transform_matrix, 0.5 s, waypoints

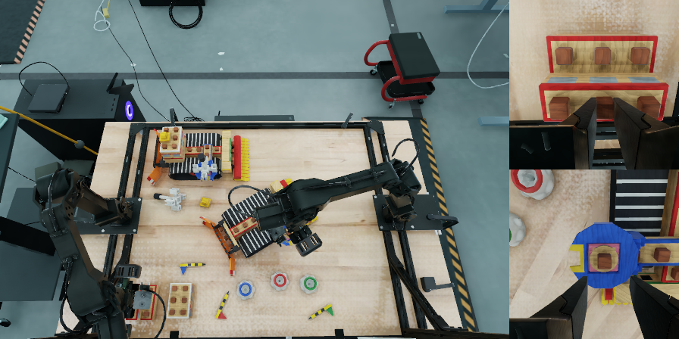R -83 -91 172, 0 0 -100, 87 49 0, 30. L -265 358 87, 0 1 -100, -100 2 0, 13. Camera -304 19 1016, 43 -1 -90, -1 -100 0
right matrix: -0.494 0.869 0.004 -0.083 0.869 0.494 0.003 -0.091 0.000 0.005 -1.000 0.172; gripper: 0.030
left matrix: -0.025 -1.000 0.002 -0.265 -1.000 0.025 0.006 0.358 -0.006 -0.002 -1.000 0.087; gripper: 0.013

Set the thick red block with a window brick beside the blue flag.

right matrix: -0.494 0.869 0.003 -0.083 0.869 0.494 0.004 -0.091 0.002 0.005 -1.000 0.172; gripper: 0.031
left matrix: 0.115 -0.993 0.001 -0.216 -0.993 -0.115 0.009 0.332 -0.008 -0.002 -1.000 0.150; gripper: 0.000
